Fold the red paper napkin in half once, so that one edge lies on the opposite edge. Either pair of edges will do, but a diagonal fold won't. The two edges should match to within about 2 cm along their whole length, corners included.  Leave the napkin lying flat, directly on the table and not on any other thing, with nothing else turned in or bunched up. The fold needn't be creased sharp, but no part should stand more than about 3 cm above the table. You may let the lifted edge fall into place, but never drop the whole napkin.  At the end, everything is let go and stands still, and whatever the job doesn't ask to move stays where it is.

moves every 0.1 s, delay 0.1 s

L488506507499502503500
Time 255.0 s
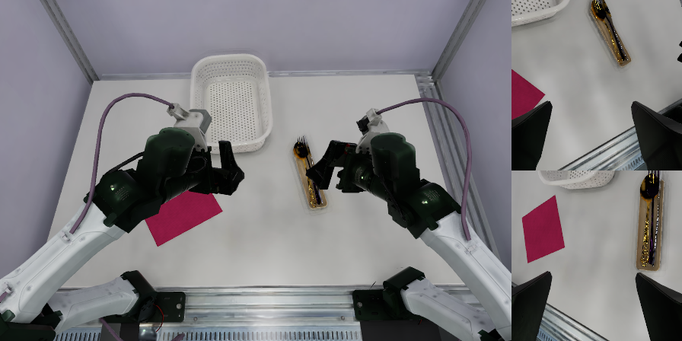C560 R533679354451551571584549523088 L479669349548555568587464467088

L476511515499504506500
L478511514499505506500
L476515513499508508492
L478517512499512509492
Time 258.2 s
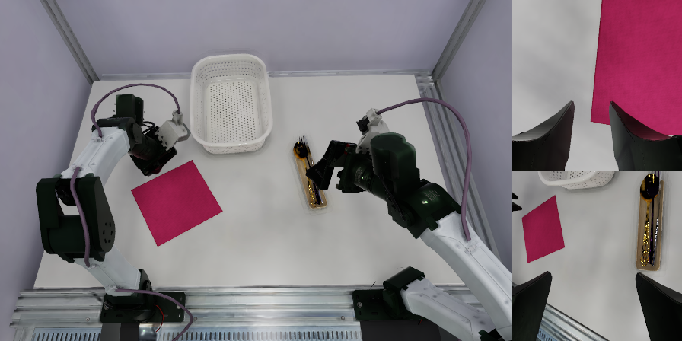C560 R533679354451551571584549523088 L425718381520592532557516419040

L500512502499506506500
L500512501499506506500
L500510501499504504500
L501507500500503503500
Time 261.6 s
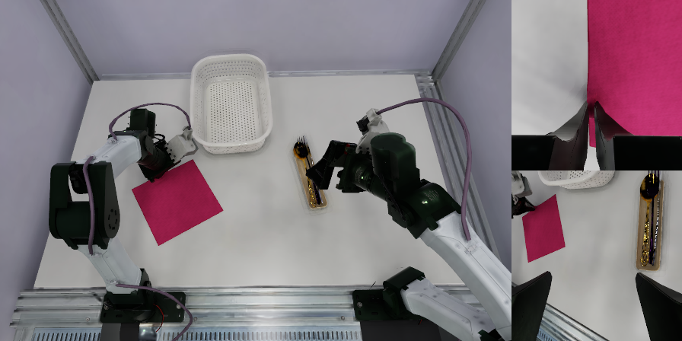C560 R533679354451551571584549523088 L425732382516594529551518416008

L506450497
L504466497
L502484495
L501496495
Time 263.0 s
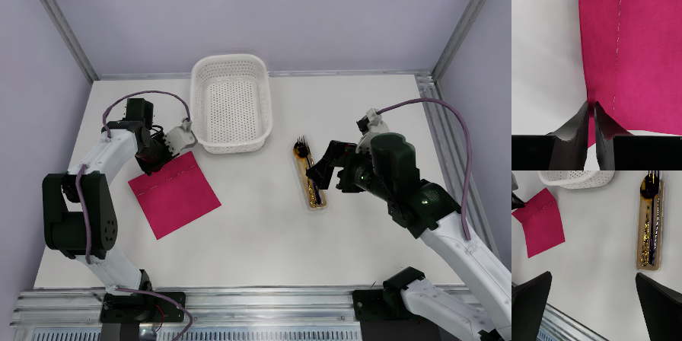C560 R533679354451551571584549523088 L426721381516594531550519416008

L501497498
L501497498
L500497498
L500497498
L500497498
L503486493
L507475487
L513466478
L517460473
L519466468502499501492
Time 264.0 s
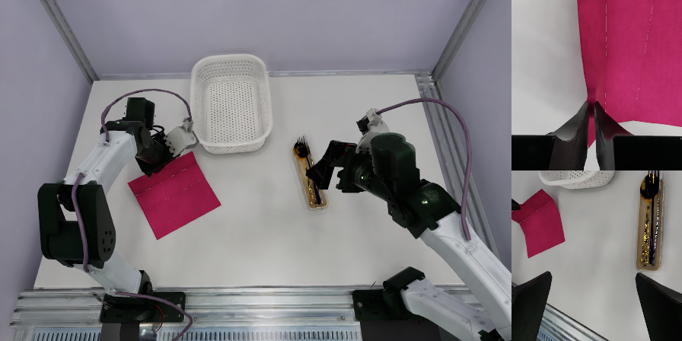C560 R533679354451551571584549523088 L429715377516594531550519415008

L519473464503499503492
L515484468502498503492
L515494465506497507492
L515500466511496509492
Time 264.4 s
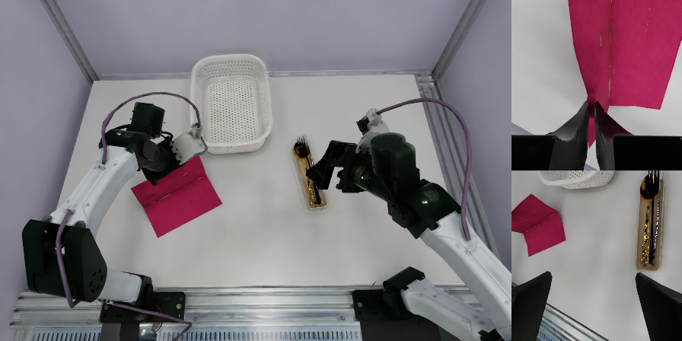C560 R533679354451551571584549523088 L436705366515592537547526416008

L510503475510497508492
L509501483516496508492
L510502489520494509492
L513513483523494512492
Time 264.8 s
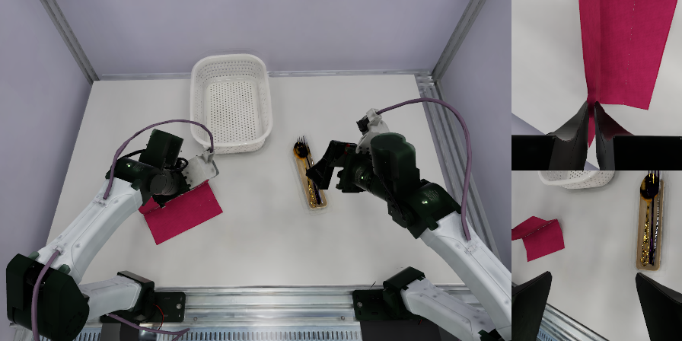C560 R533679354451551571584549523088 L440707355509589544543536417008

L516515480525495512492
L511516488528492511492
L508518492529490510492
L508518496529490509492
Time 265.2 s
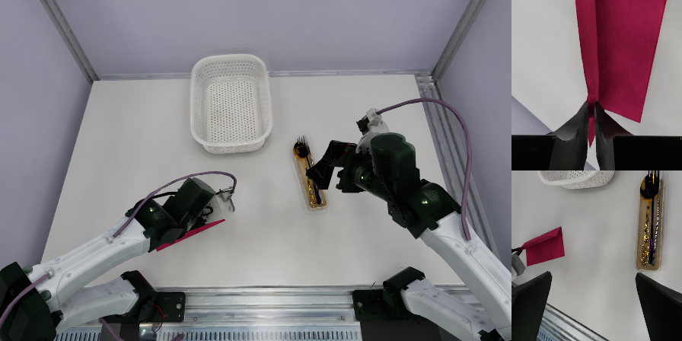C560 R533679354451551571584549523088 L446716344500581559532556423008

L508518497529490508492
L509517497524490504492
L510517495519490500492
L507508499515491497492
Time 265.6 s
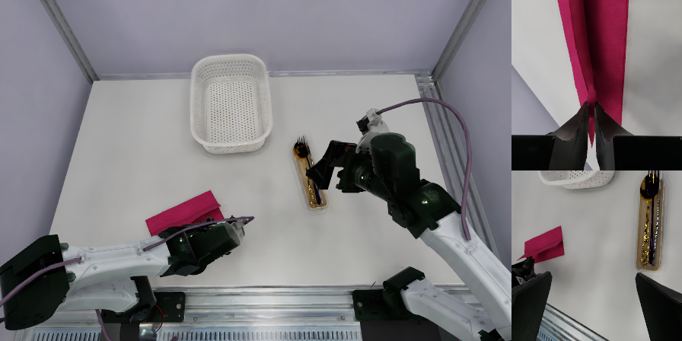C560 R533679354451551571584549523088 L449725339491568573524572435008

L504501503511492496492
L501495505509493496524
L500494505507495498524
L500490501506497499521
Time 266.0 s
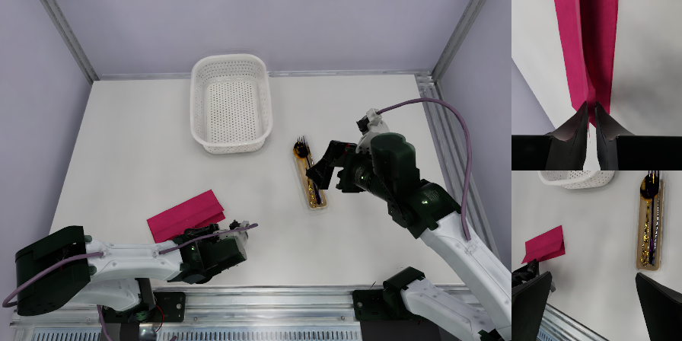C560 R533679354451551571584549523088 L450727337489564576530575441020

L501487498505498500500
L501472492505498501500
L502458488505497501500
L503440487505497501500
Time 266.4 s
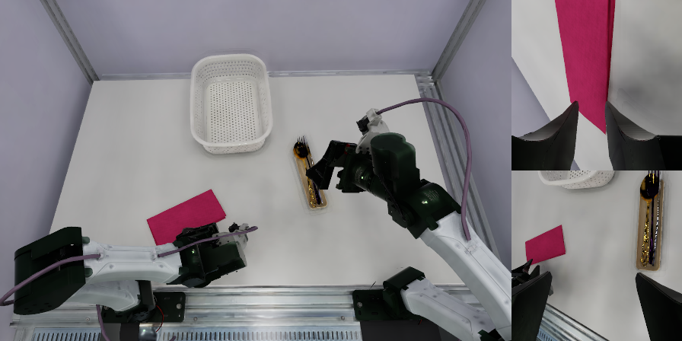C560 R533679354451551571584549523088 L451725335490563577530575442031

L499431487505496502500
L491438491504495504500
L487448494504496506500
L485470499504496508500
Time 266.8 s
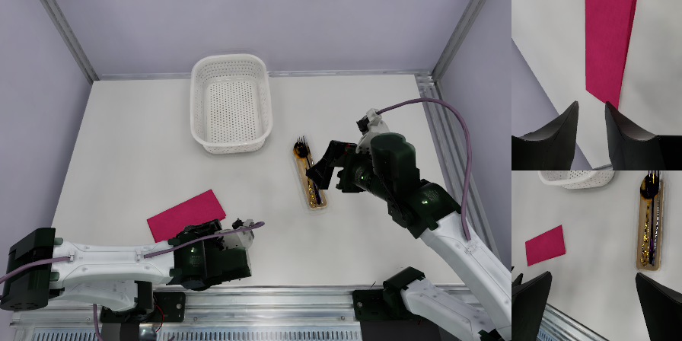C560 R533679354451551571584549523088 L455708330494563577535574443031

L488485501504498507500
L492492503504498506500
L497493504504499504500
L498493505505499503500
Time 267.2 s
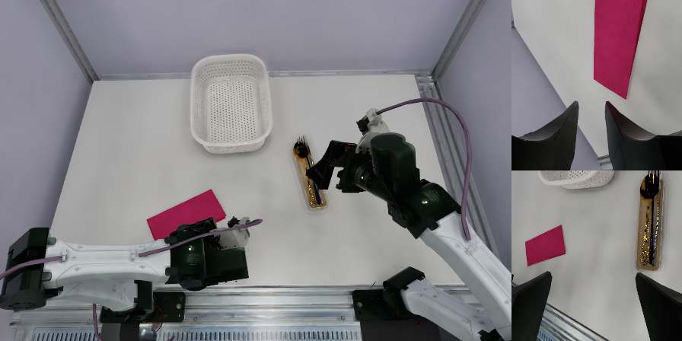C560 R533679354451551571584549523088 L452704329489563577533575443031

L499493505505499503500
L499493505505500503500
L499493505504500503500
L499493505504500503500
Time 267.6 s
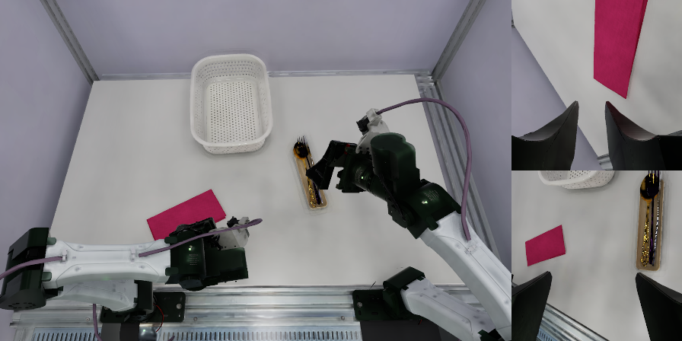C560 R533679354451551571584549523088 L452704329489563577534575443031

L499493505504500503500
L499493505505500503500
L499493505505500503500
L499493505504500503500
L499493505504500503500
L499493505505500503500
L499493505504500503500
L499493505504500503500
L499493505504500503500
L499493505505500503500
L499493505505500503500
L499494505504500503500
L500494504503500503500
L500495504503500503500
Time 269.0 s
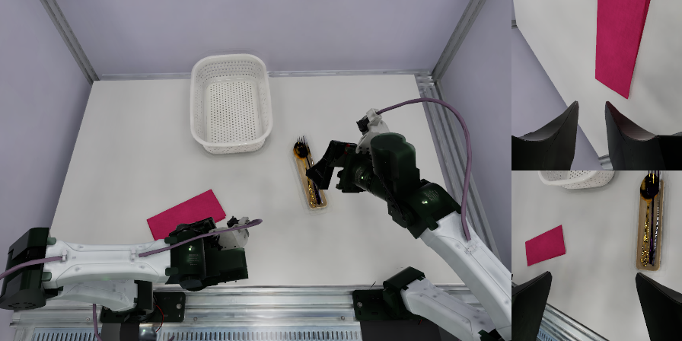C560 R533679354451551571584549523088 L452704329489562578533576444031

L500495504503500503500
L500495504503500503500
L500495504503500503500
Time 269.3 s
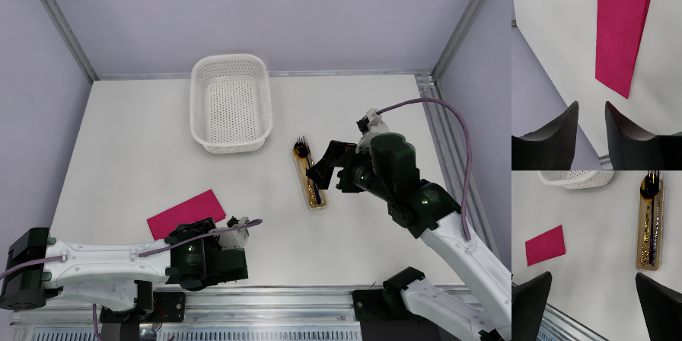C560 R533679354451551571584549523088 L452704329489562578533576444031

done
